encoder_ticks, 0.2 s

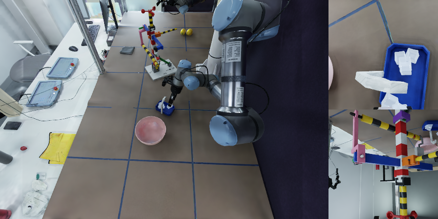R joints 51 -85 121 -9 107 -149, 446 -220 479, 47 86 -22, -88 48 1, 44. L joints -25 -86 -124 -95 -89 -52, 353 413 97, 26 22 -94, -28 -91 -29, 40. Camera 360 1117 1016, 3 -58 -82, -100 -4 -2
2630,1075,3428,1950,3267,348,44,1759,1064,638,967,1035,1455,40

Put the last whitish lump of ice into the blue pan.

2630,1075,3428,1950,3267,348,45,1757,1058,645,965,1033,1455,0
